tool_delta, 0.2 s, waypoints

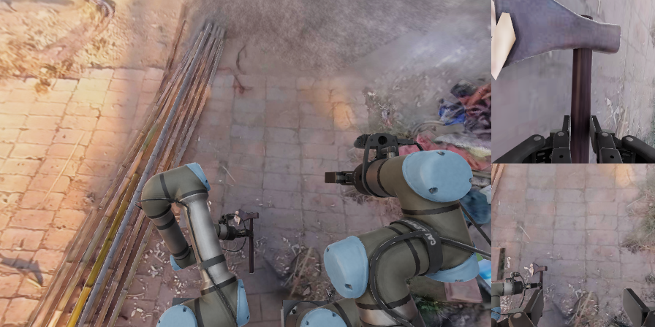R 274 571 295, 0 89 46, 100 2 -4, 87. L 15 1299 328, 79 61 10, 61 -79 -3, 25. Camera 1353, -1 86 52, 100 1 0

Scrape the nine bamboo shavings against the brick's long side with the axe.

L504477471500502499476
